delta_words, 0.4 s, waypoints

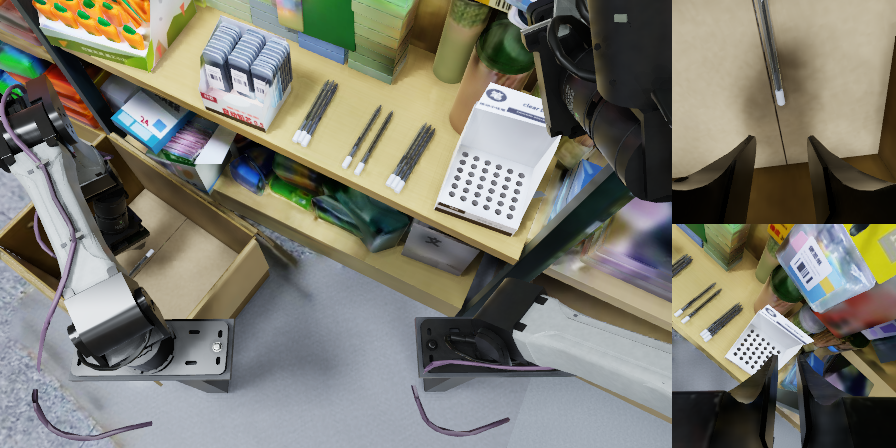R 196 342 295, -1 43 90, 92 -36 18, 15. L -433 1041 404, -23 95 -23, -72 -1 69, 42. Camera 1154, 1 92 39, 100 -1 0

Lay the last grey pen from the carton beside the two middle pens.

R right 0 close 1 L left 3 down 57 near 19 tipnear 3 ccw 9 tipright 2
